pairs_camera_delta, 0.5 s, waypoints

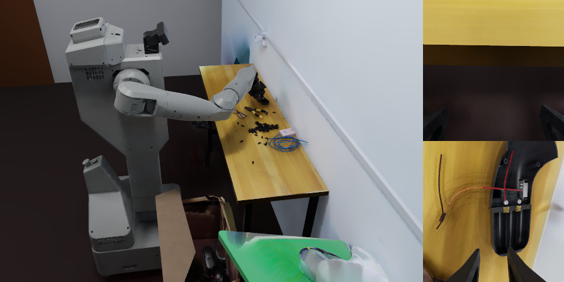R 285 -252 2207, 33 57 75, 86 -52 2, 27. L -30 -104 2180, 77 45 45, 16 55 -82, 89. Camera 1090, 0 -83 -56

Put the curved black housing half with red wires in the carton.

R: position x=+6 y=+14 z=+20 rotation rx=-0.1 ry=-0.2 rz=-0.2 grip=+1
